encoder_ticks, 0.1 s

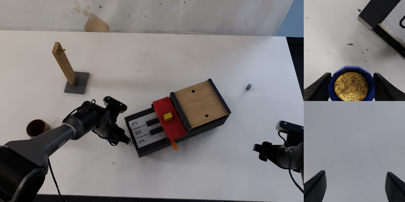R joints -24 66 -33 1 45 -3, 206 -363 119, 28 -10 -96, -31 -95 1, 70. L joints -29 98 -53 -2 41 3, 282 156 61, 11 -5 -99, -47 -88 -1, 50. Camera -7 6 875, 46 2 -89, 3 -100 0
1772,2804,1675,2062,2558,2019,70,1720,3159,1449,2027,2513,2077,50

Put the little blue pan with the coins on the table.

1772,2804,1675,2062,2558,2019,70,1721,3162,1458,2025,2501,2078,45
